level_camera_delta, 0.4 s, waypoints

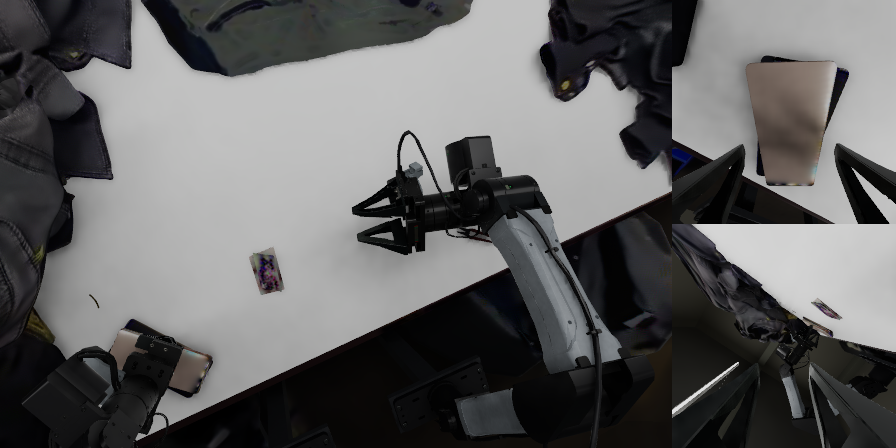R 155 565 -34, -95 26 -15, 27 57 -77, 54. L -177 663 -279, 1 100 -1, 39 1 92, 95. Camera 701, 19 98 -6, 98 -19 0

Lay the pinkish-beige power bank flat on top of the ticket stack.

R500500500500500500501 L502508499500501500501
